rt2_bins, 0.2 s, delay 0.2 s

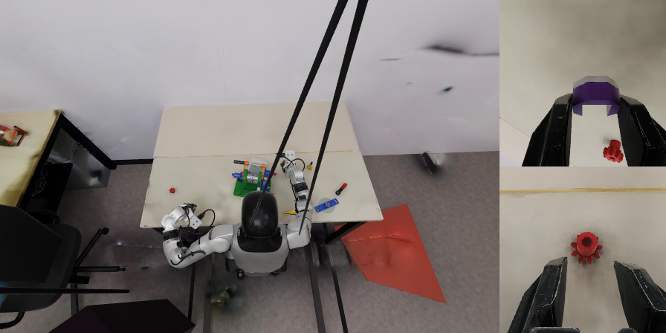R 442 -157 53, 71 4 -70, 5 -100 0, 33. L 176 328 64, 44 -5 -90, -61 72 -34, 28. Camera -179 24 1119, 49 2 -87, 1 -100 -1

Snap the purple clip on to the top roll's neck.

0 128 128 128 128 128 128 154 133 129 130 104 130 145 255
